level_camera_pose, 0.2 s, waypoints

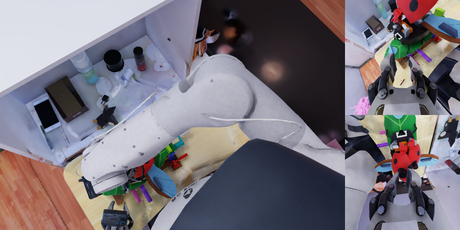R -129 881 111, 8 99 13, -41 -8 91, 18. L -175 979 -2, -4 45 89, 98 21 -6, 32. Camera 1150, 0 95 30, 100 0 0
R468720278508599513459492591018 L456745249496545589598521494032

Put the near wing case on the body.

R468723278508599513459492591000 L456745249496545589598521495033
